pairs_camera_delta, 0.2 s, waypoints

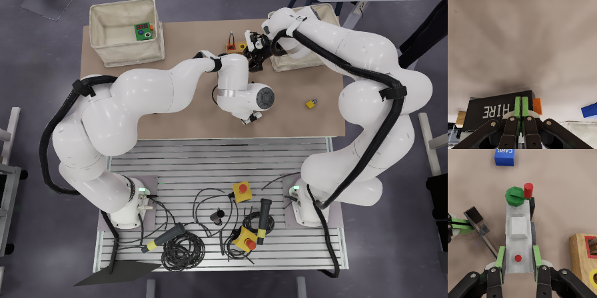R 77 -358 1134, -69 33 65, -19 -94 27, 39. L 38 -242 1141, -28 -26 92, -87 47 -13, 0. Camera 1069, -1 -28 -96

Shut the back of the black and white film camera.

R: position x=+0 y=+0 z=+0 rotation rx=-0.2 ry=-0.3 rz=+0.2 grip=-39 | L: position x=-24 y=-25 z=+5 rotation rx=+0.1 ry=+2.6 rz=+8.6
